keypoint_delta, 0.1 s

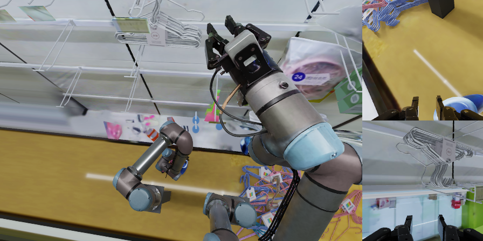R 65 275 337, -38 0 92, -92 -1 -38, 41. L -71 1618 257, 50 86 -9, -69 33 -64, 28. Camera 1883, -7 92 38, 100 8 0

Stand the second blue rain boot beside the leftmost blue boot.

R500500500496500498504500501 L548436534482509513501500497
